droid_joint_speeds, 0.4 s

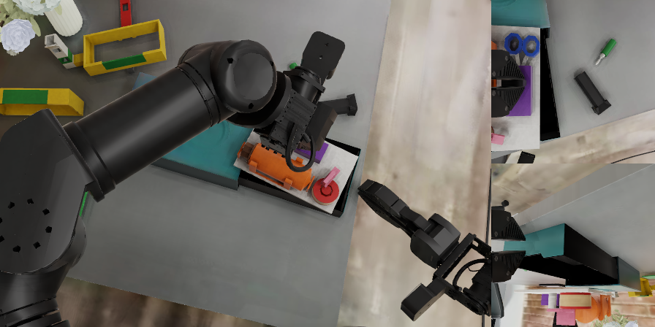R joints -10 -79 64 -125 36 19 -15, 402 -172 33, 77 54 -34, 28 19 94, 13. L joints 77 165 77 -75 151 57 51, 482 -48 129, 17 -11 -98, -57 -82 0, 8. Camera 197 81 901, 31 -4 -95, -12 -99 0

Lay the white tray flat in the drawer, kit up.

[0.00, 0.00, 0.00, 0.00, 0.00, 0.00, 0.00, 0.89, 0.05, 0.03, -0.04, -0.03, 0.20, -0.36, 0.22, 1.00]
